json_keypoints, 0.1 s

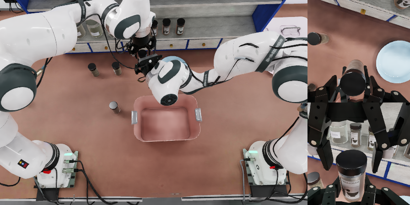R 473 80 180, 83 33 -45, 37 -93 0, 43. L 472 81 229, 0 0 -100, 31 -95 0, 63. Camera -88 27 1045, 35 0 -94, -1 -100 -1
{"right": {"points": [373.8, 40.7, 234.0, 461.6, 109.8, 179.8, 485.1, 51.0, 179.9]}, "left": {"points": [471.6, 80.4, 349.0, 484.6, 41.0, 229.0, 458.6, 120.2, 229.1]}}

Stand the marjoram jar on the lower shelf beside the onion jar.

{"right": {"points": [372.4, 40.3, 233.8, 467.5, 90.8, 179.6, 476.3, 68.9, 179.7]}, "left": {"points": [472.4, 81.0, 356.6, 485.0, 41.0, 236.7, 459.0, 120.1, 236.5]}}
